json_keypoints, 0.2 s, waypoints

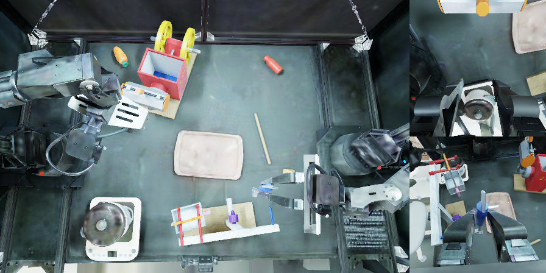R -109 -120 285, 10 86 -50, 99 -11 0, 15. L 38 204 266, -14 7 -99, -31 -95 -2, 38. Camera -122 33 850, 22 -4 -97, -1 -100 4
{"right": {"points": [-120.7, -223.2, 344.1, -126.3, -117.7, 284.6, -91.9, -121.6, 284.5]}, "left": {"points": [55.5, 196.3, 384.1, 29.5, 176.5, 265.0, 47.3, 231.8, 266.1]}}

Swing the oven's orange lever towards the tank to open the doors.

{"right": {"points": [-126.3, -245.5, 323.7, -115.9, -142.0, 263.0, -96.2, -145.7, 263.2]}, "left": {"points": [91.5, 185.6, 402.5, 69.4, 162.9, 283.2, 86.6, 217.8, 283.5]}}
